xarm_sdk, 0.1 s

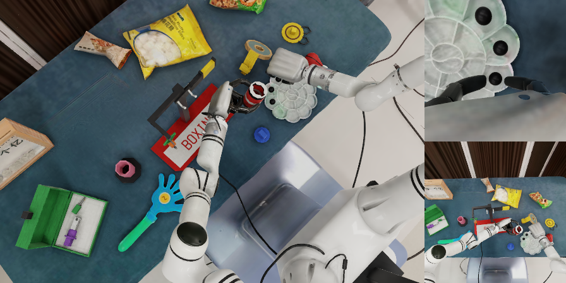R 398 -280 17, 0 0 -100, 94 35 0, 24, tips 2 101 118, -13 123 146, -18 69 92, -34 75 80, -51 77 69. L 393 -147 119, -52 -83 -20, 86 -50 -13, 50, tips 0 92 125, 16 136 147, 20 69 88, 37 74 78, 53 77 69. Camera 256 158 1052, 13 -14 -98, -69 -73 1
right.set_servo_cartesian([397.7, -279.8, 16.9, 179.9, -0.2, 110.7])
right.set_gripper_position(196)
right.move_thumb(1.6, 100.6, 117.7)
right.move_index(-12.7, 123.1, 146.3)
right.move_middle(-17.9, 69.4, 92.4)
right.move_ring(-34.3, 74.7, 80.4)
right.move_little(-50.5, 76.9, 69.1)
left.set_servo_cartesian([393.1, -147.5, 118.7, -147.2, 76.6, 91.7])
left.set_gripper_position(408)
left.move_thumb(-0.1, 91.8, 125.4)
left.move_index(16.3, 135.8, 147.2)
left.move_middle(20.5, 68.7, 87.6)
left.move_ring(37.1, 74.0, 77.9)
left.move_little(53.1, 77.5, 69.2)

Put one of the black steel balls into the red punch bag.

right.set_servo_cartesian([396.6, -279.6, 14.7, 180.4, -0.5, 110.7])
right.set_gripper_position(0)
right.move_thumb(2.2, 102.5, 114.4)
right.move_index(-12.6, 119.1, 145.3)
left.set_servo_cartesian([393.1, -147.7, 119.0, -147.2, 76.6, 91.6])
left.set_gripper_position(0)
left.move_thumb(0.0, 91.3, 126.0)
